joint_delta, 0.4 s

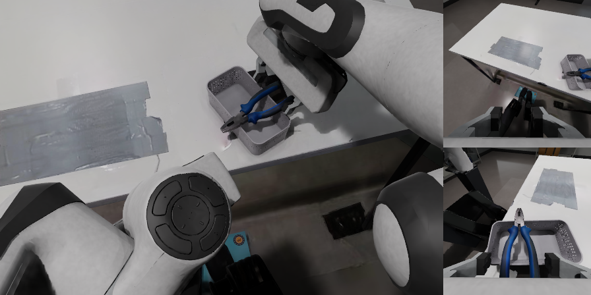R joints 1 45 -4 -80 31 107 -83, 679 -191 93, -21 45 -87, 92 38 -3, 71. L joints 17 -14 -44 -147 21 152 -23, 444 52 210, 39 17 -91, 40 -92 0, 37. Camera 194 9 837, 46 -10 -88, -21 -98 0

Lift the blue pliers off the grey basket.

R507502506471507547491503 L500500500500500500500501
